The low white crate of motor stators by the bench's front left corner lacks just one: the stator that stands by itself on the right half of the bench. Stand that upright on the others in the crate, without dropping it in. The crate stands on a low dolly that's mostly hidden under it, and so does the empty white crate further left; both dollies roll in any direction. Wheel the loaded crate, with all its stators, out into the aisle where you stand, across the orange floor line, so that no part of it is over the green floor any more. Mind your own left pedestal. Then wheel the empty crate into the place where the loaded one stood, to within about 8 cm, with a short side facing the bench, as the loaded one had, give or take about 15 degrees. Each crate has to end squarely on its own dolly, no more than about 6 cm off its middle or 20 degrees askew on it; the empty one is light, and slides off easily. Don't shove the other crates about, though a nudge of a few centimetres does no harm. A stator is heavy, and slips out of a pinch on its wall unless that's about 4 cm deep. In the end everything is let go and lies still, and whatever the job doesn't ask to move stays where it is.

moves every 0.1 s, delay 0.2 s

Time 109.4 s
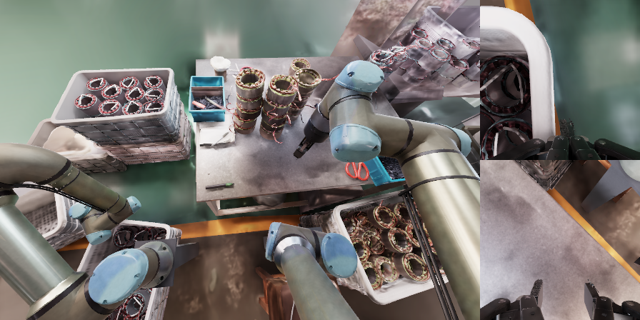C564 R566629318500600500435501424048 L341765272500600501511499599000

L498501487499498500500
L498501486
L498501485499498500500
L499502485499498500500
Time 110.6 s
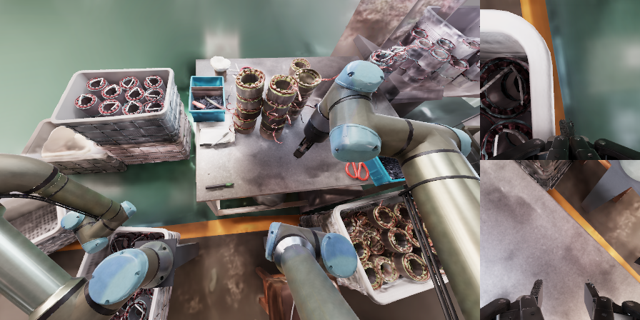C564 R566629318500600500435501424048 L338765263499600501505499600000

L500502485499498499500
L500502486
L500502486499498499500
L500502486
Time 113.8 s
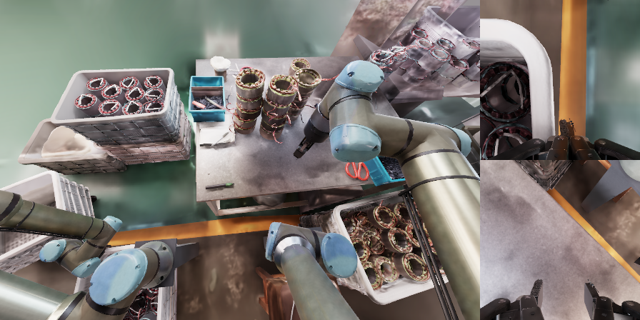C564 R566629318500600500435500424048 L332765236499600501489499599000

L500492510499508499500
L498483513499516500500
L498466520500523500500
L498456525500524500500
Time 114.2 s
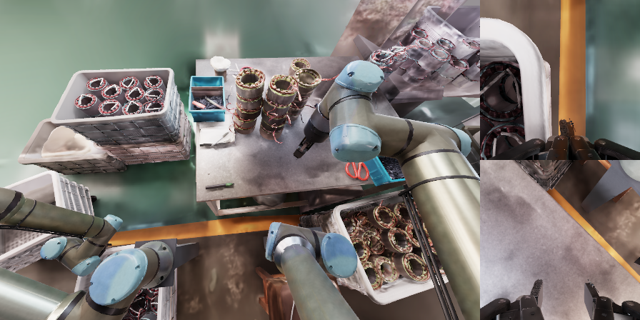C564 R566629318500600500435501424048 L331763239500600500497500600000

L497449528500524500540
L497451528500524500540
L498462521500524500540
L499471517500524500540
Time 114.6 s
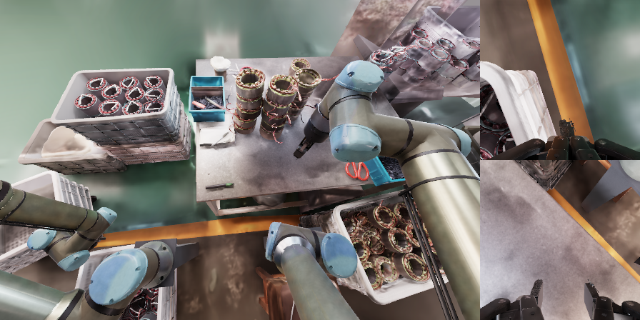C564 R566629318500600500435501424048 L330746248500600500526500596012

L500486507500515500540
L500494503500506500540
L501501499500500499539
L501501499500500499526
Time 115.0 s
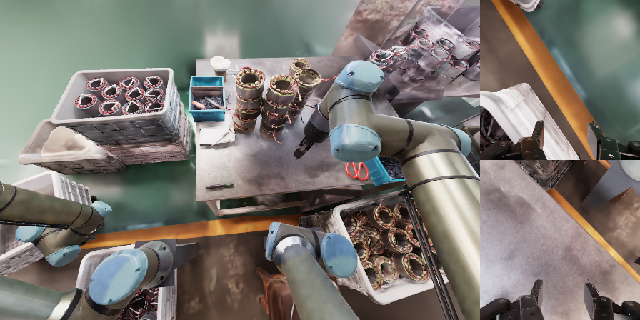C564 R566629318500600500435501424048 L330739252500600500546500589061

L501501500500500499514
hold
hold
hold
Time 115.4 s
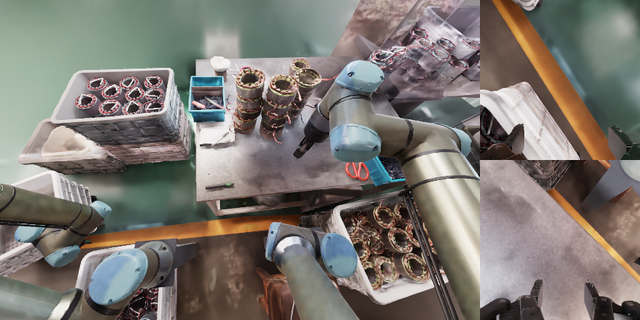C564 R566629318500600500435501424048 L330739252500600500546500589087

hold
L499501501500501500500
L494502503500503501500
L487504508500506501500
L479506513500509501500
L473508518501512501500
L467510521501514501500
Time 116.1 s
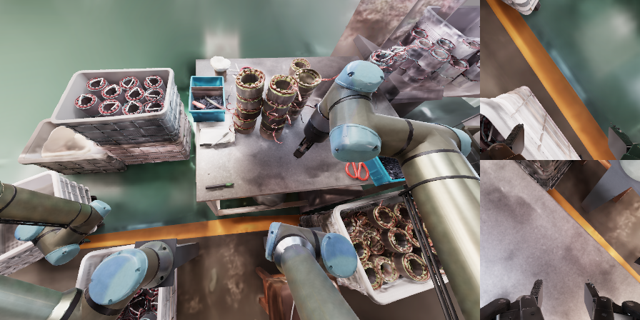C564 R566629318500600500435501424048 L325741256499600501553500585087

L461511524501517502500
L455512528500519502500
L451512530501521503500
L447512533501523503500
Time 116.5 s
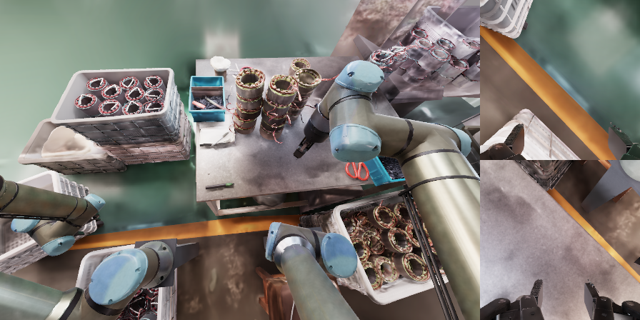C564 R566629318500600500435500424048 L311745265497600502570500572087

L444511534501525503500
L441509536500526503500
L439507536500527503500
L438506537499528504500
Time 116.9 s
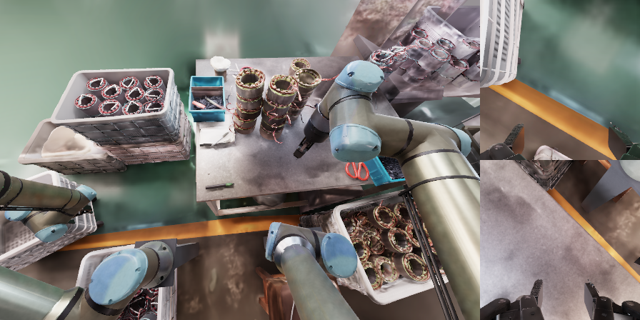C564 R566629318500600500435500424048 L293748276495600504586502551087

L438504537499529504500
L438502536499530505500
L439499536499530505500
L440498534499530505500
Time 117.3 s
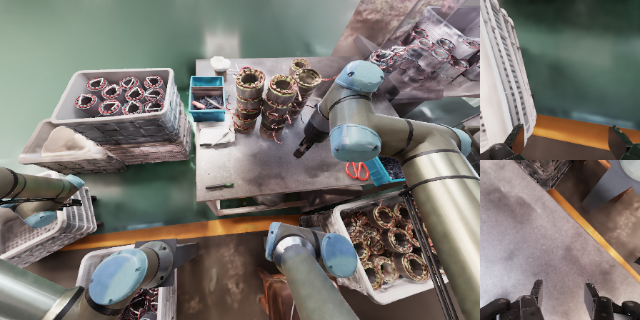C564 R566629318500600500435500424048 L268749292491599506599508512087

L442495533498529505500
L444493530498529505500
L448491528498529505500
L451490526498528505500
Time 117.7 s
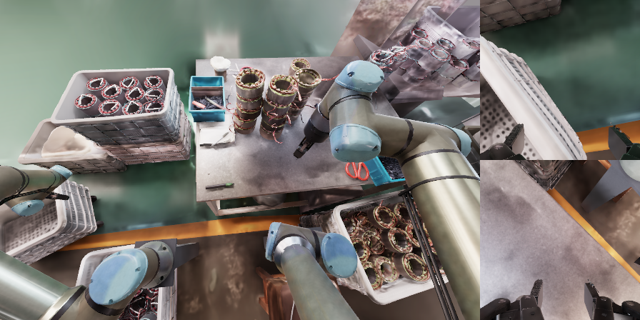C564 R566629318500600500435500424048 L249747303488599508597514480087

L455489524498527506500
L458488522497525506500
L462488519497524505500
L465488517497522505500
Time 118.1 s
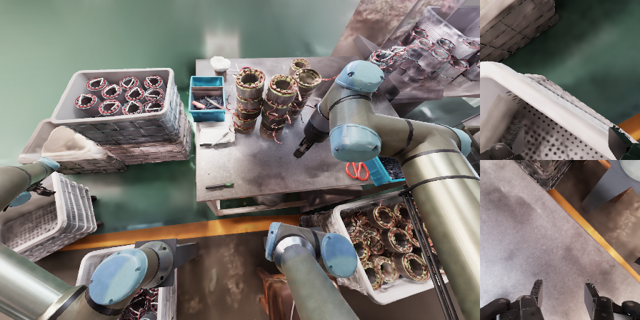C564 R566629318500600500435500424048 L231742314483598511581520445087

L470488514497521504500
L474489512497518504500
L478489509498516504500
L482491507498513503500
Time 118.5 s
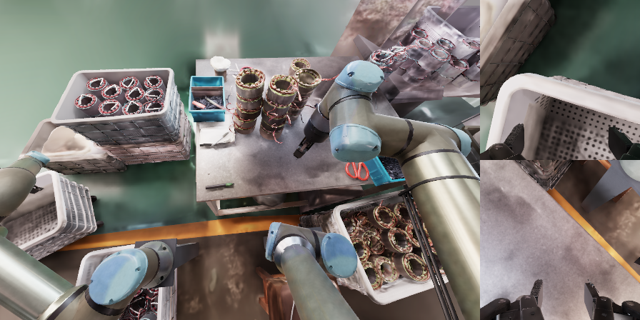C564 R566629318500600500435500424048 L221738319482598512565521427087

L486493505498511503500
L490495504498508502500
L495498502499505501500
L498499501
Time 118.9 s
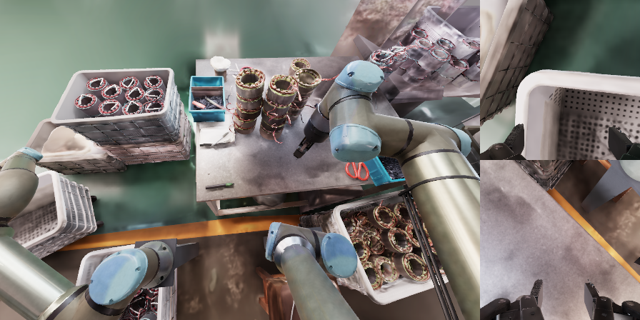C564 R566629318500600500435500424048 L215735321479597513553522418087

hold
hold
hold
hold
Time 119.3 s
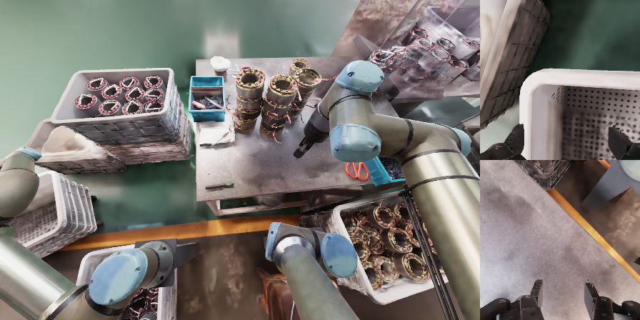C564 R566629318500600500435500424048 L215735321480597513552522417087

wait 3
L499506501
L498512502
L498517503500501500500
L498517502
L498516503
L498516503500501500500
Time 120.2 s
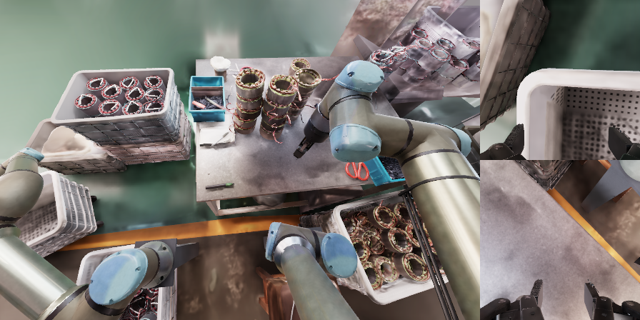C564 R566629318500600500435500424048 L214740322480597513551522417087

L498516503
L499516502
L499515503
L501516503
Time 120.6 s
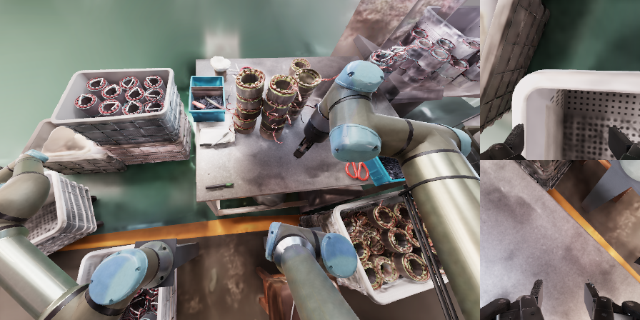C564 R566629318500600500435500424048 L213745323480597513551522417087

L501516504
L501517503
L500516504
L501516503
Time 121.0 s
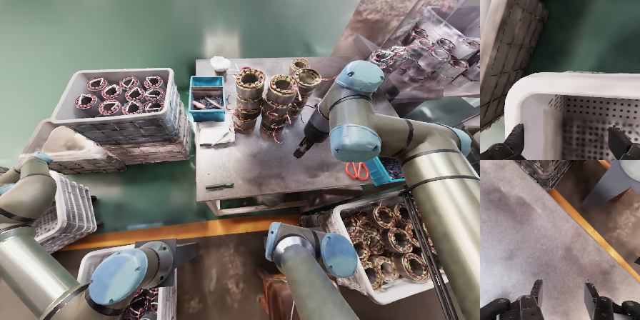C564 R566629318500600500435500424048 L213751323480597513550522416087

L502516504
L502516504
L502517504
L501515503
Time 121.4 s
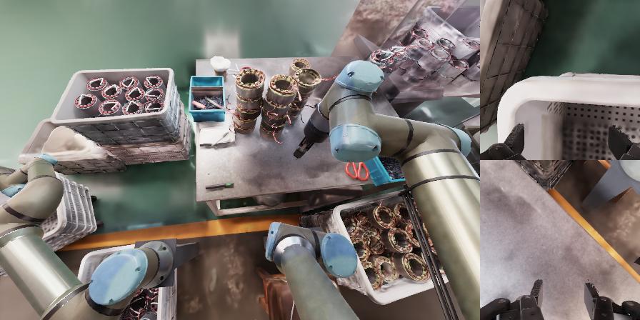C564 R566629318500600500435500424048 L214757325480597513550522416087

L502512506
L503510509
L504506510
L504503507
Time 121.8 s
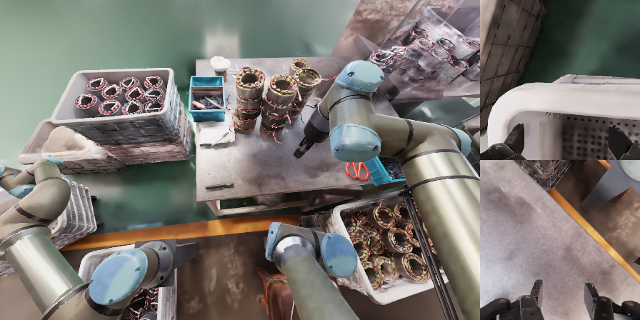C564 R566629318500600500435500424048 L215762327480597513550522416087

L504500505
L504498504500501500500
L505496505
L507497506500502499500
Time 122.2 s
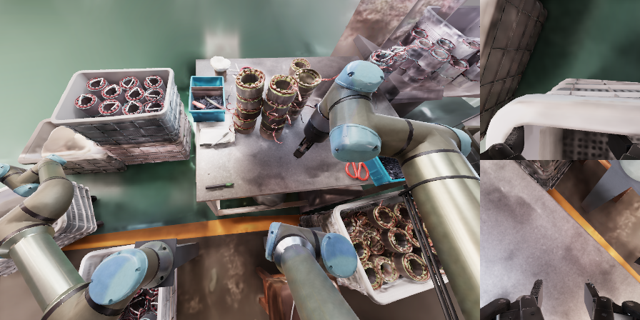C564 R566629318500600500435500424048 L216763328480597513550522416087

L510497506
L511497507499502499500
L513497507499502499500
L513497508
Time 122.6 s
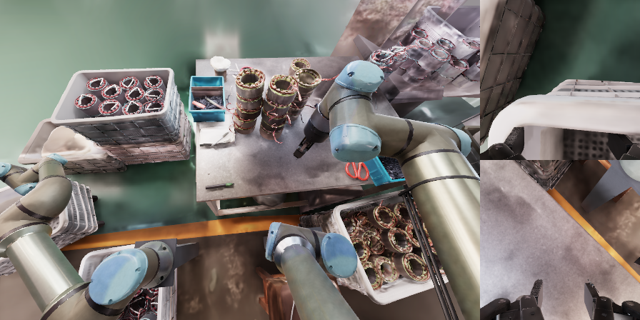C564 R566629318500600500435500424048 L219763329482597513549520415087

L515497507499502498500
L516497508
L516497509498502498500
L516497508499502498500
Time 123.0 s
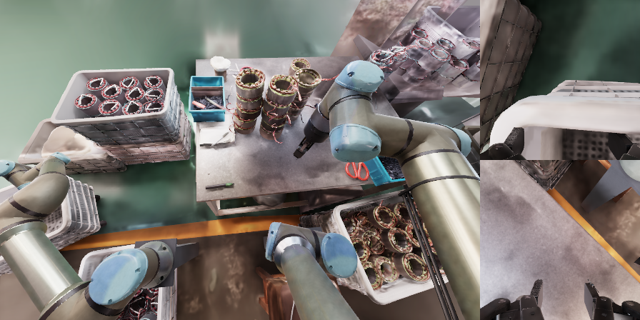C564 R566629318500600500435500424048 L224762331484598512547518414087

L515497508498502498500
L516497507499502498500
L516497509499502499500
L515497508499502498500
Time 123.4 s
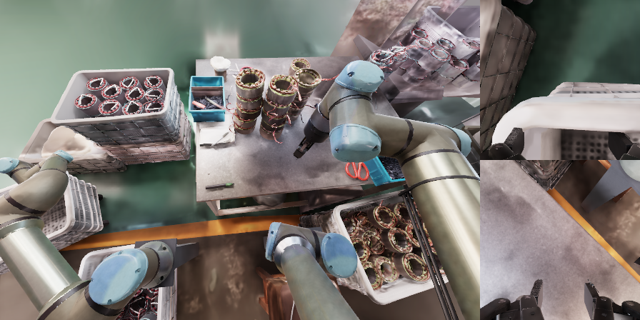C564 R566629318500600500435500424048 L230762333487599510546515412087

L515497508
L515497507499502498500
L517497507499502498500
L516497507
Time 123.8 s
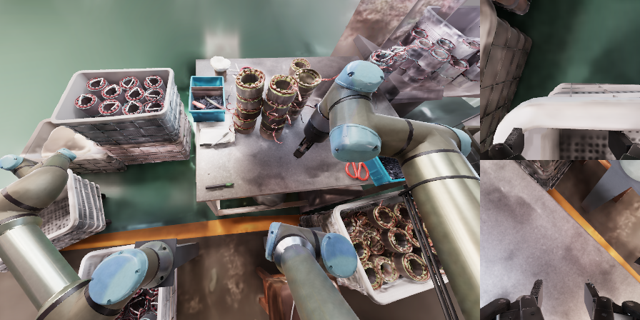C564 R566629318500600500435500424048 L236762335489599509545513411087

L517498506498501498500
L516498507499501499500
L516497507498502498500
L517497507
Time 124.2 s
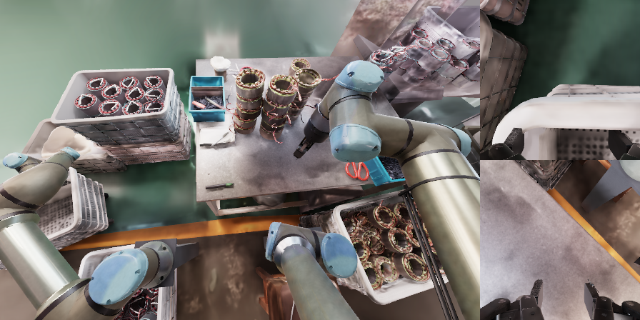C564 R566629318500600500435500424048 L241762336491599507543510410087

L516497506499502498500
L517498506499502499500
L516497506499502498500
L517497507498502498500
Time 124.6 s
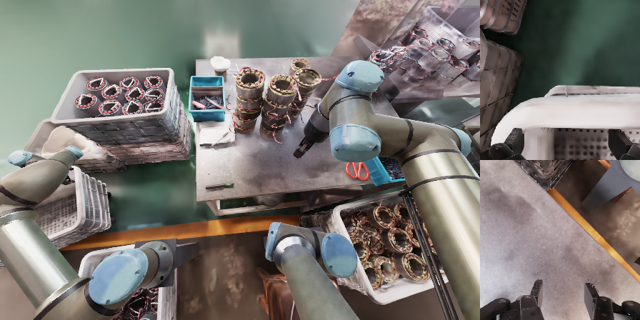C564 R566629318500600500435500424048 L247762338494600506541508409087

L516497507
L517498506498501499500
L517498506499501499500
L516497506499502498500
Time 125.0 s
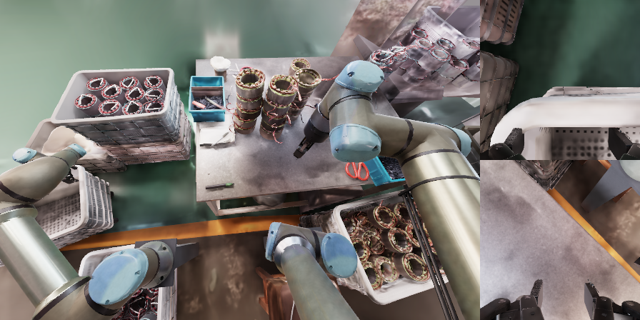C564 R566629318500600500435500424048 L253762339496600503540505408087

L516498506
L516498506499502498500
L517498506
L517497506499502499500
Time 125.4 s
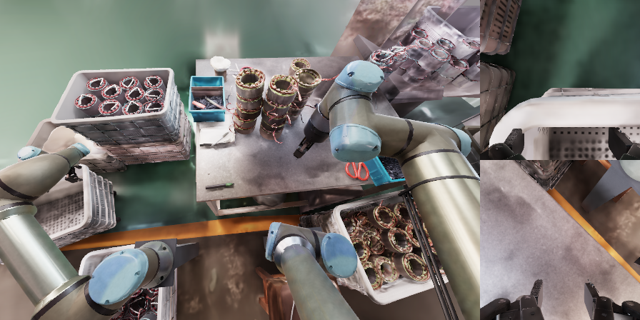C564 R566629318500600500435500424048 L259762341498600502538503408087

L517497505499502499500
L516497506
L517498506499502499500
L517498506
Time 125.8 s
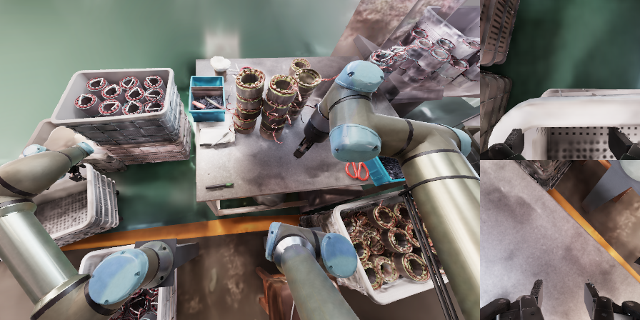C564 R566629318500600500435500424048 L264762342500600500536501407087

L516498506500501499500
L516498505500501499500
L516498506
L517498506500502499500
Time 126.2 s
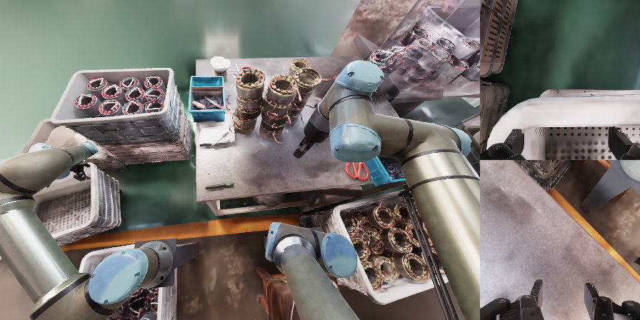C564 R566629318500600500435500424048 L270762343501600500535500406087

L517498506
L517497505501502499500
L517497506
L515497506
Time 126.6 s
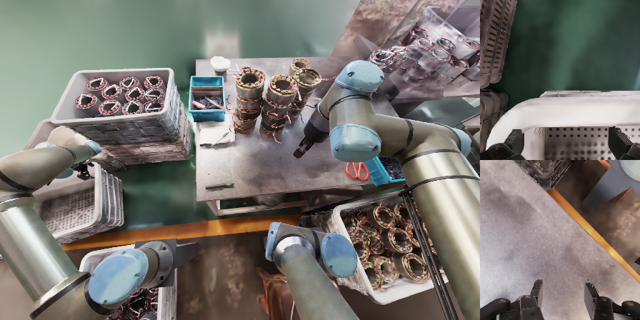C564 R566629318500600500435500424048 L276762345502600500533499406087

L515498506501501499500
L516498505
L517498505501502499500
L518498506
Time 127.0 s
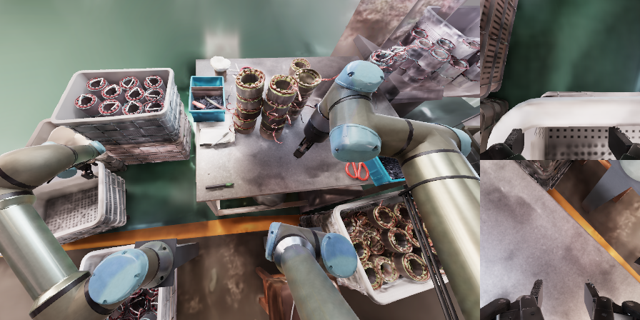C564 R566629318500600500435500424048 L282762346503600501532499405087

L517498506
L517498506500501499500
L517498505
L515498505501502499500
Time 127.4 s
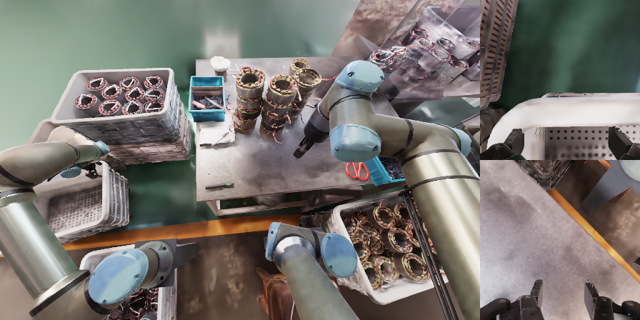C564 R566629318500600500435500424048 L288762347504600501530499405087

L516498505
L516498505
L517498505500501499500
L517498505
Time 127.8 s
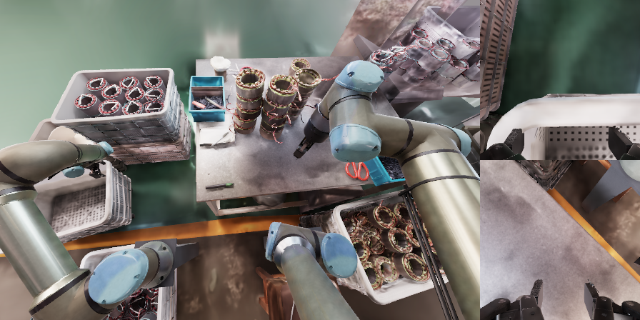C564 R566629318500600500435500424048 L293762348505600501529500404087

L517498505500502499500
L518498505
L517498506501502499500
L515498505
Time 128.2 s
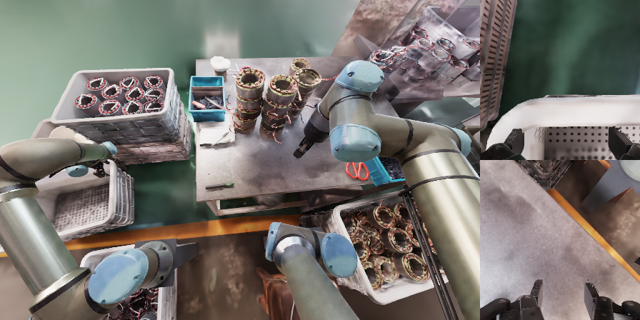C564 R566629318500600500435500424048 L299762349506600501527499404087

L515498505
L516498505
L517498505501501499500
L518498505
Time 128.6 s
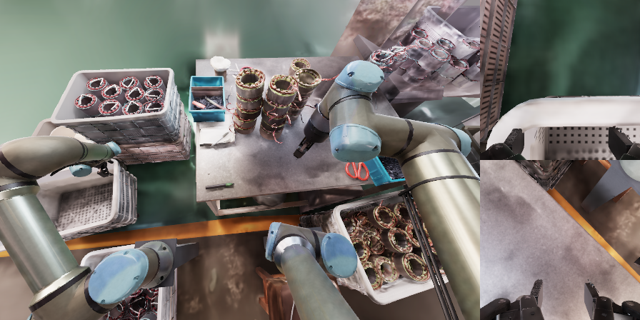C564 R566629318500600500435500424048 L305762351507600501526499403087

L517498505501502499500
L517498505
L517498505
L516498505500501499500
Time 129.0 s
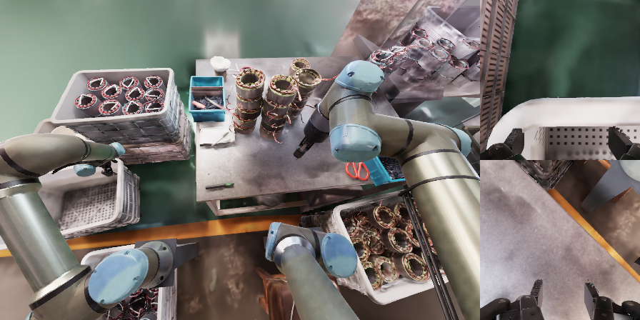C564 R566629318500600500435500424048 L311762352508600502524500403087

L516498505
L516498505
L517498504501501500500
L517498505501501499500
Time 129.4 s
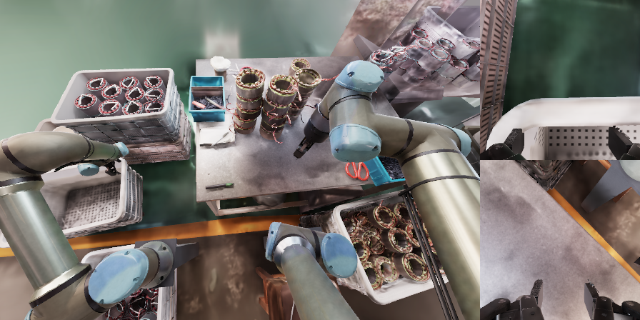C564 R566629318500600500435500424048 L316762353509600501523499403087

L517498504
L517498505500501499500
L518498505
L516498505500502499500
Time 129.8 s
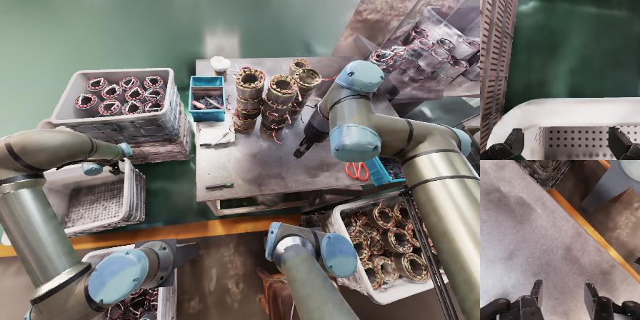C564 R566629318500600500435500424048 L322762354510599502522499403087

L516498504
L516498504
L517498504501501500500
L517498505
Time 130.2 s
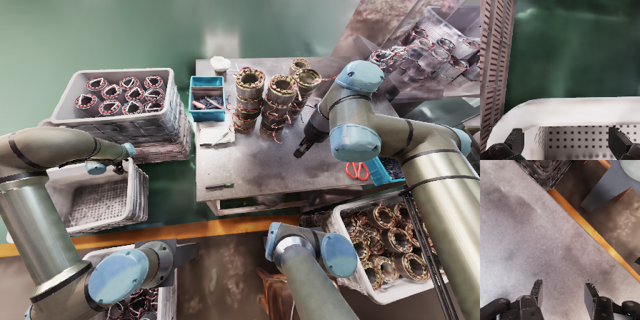C564 R566629318500600500435500424048 L328762355511599501521499402087

L517498505501501499500
L518498505
L518498505
L516498504500501499500
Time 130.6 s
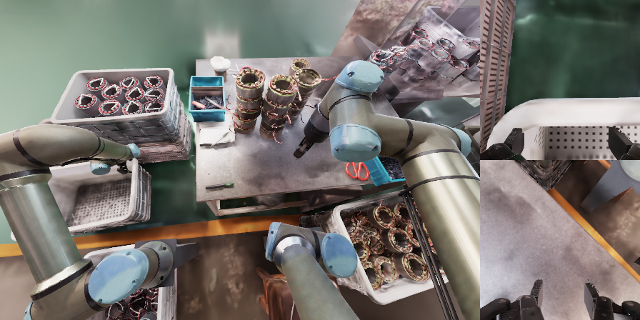C564 R566629318500600500435500424048 L334762356512599502520499402087

L515498504
L516499504
L518499504501501499500
L518499505
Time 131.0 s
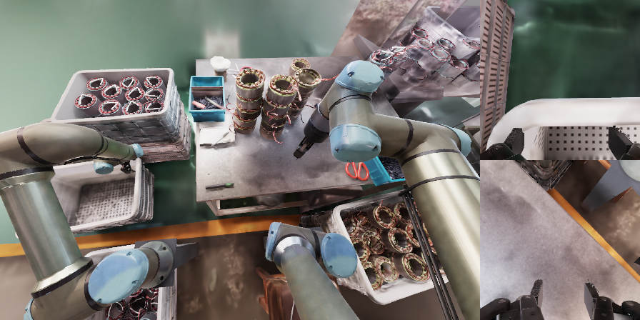C564 R566629318500600500435500424048 L339762357513599501519499402087

L517498504
L517498505500501499500
L517498504
L515498504
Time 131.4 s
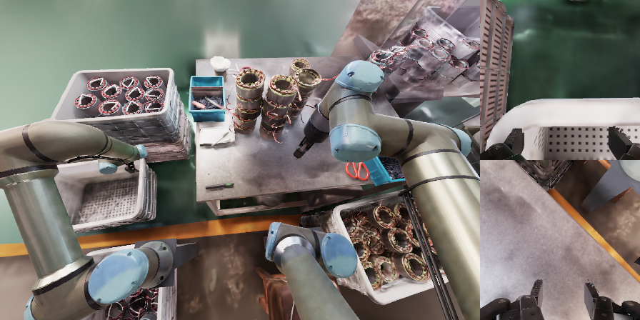C564 R566629318500600500435500424048 L345763358514599502518499402087

L516498504501501500500
L516498505
L518498505501501499500
L518498505
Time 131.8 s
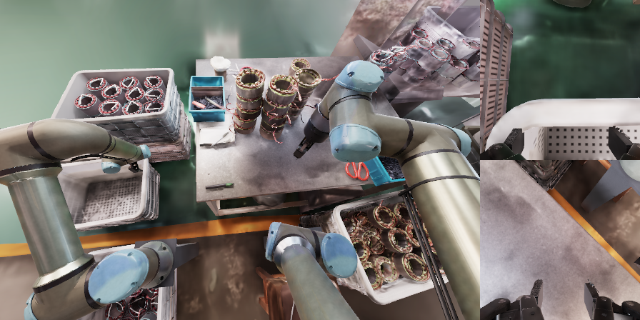C564 R566629318500600500435500424048 L350763359514599502516500401087

L517498504
L517498504500501499500
L517498505
L516498505
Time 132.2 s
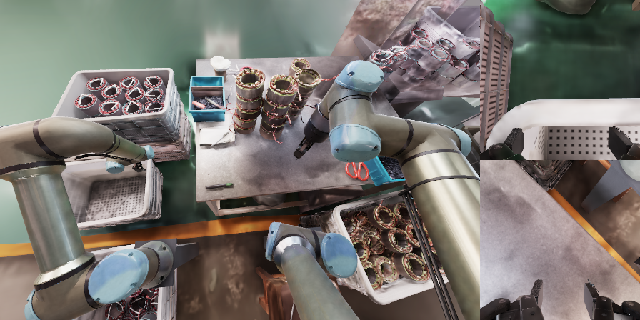C564 R566629318500600500435500424048 L356763360515599502516499401087

L517498504501501499500
L516498504
L517498504
L517498505
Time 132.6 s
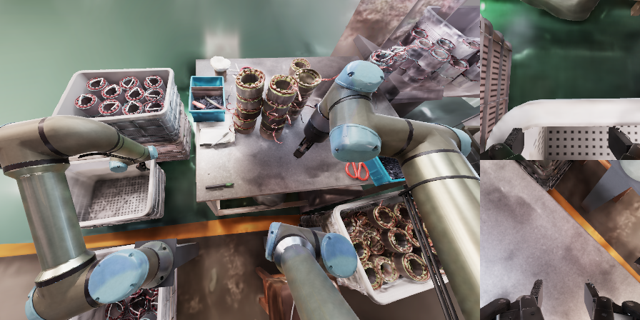C564 R566629318500600500435500424048 L363763361517599502514500401087

L518498504500501499500
L518498504
L518498504
L516499504
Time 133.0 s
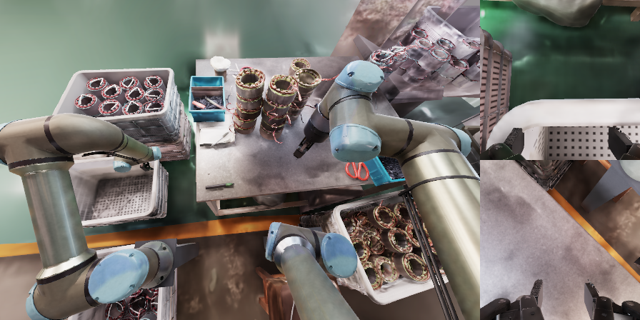C564 R566629318500600500435500424048 L368763362518598502513499401087

L515498505501500499500
L516498504
L518499504
L518499504500501499500
